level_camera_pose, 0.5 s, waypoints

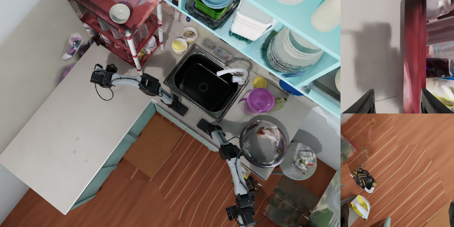R 393 1463 -329, 11 88 -47, -98 0 -21, 98. L -383 1496 566, -6 65 76, 40 -68 62, 45. Camera 1656, 0 98 18, 100 0 0
R598866168511588453402500479098 L404874391494565576540432562045

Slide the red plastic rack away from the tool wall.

R598866168511588453402500478098 L405875391494565576540432561045
